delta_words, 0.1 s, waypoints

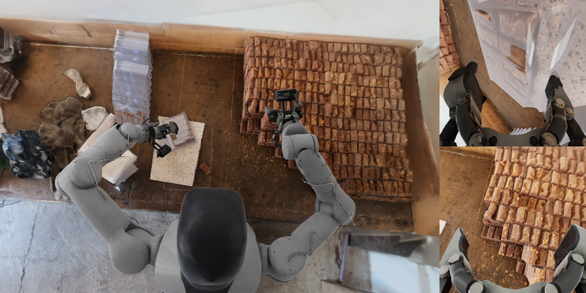R 235 960 397, -7 57 82, 99 -3 11, 121. L -242 1238 371, 65 71 26, -66 70 -27, 86. Camera 1290, 0 97 23, 100 0 0

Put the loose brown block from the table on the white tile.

L left 3 down 1 near 1 tipaway 0 open 1
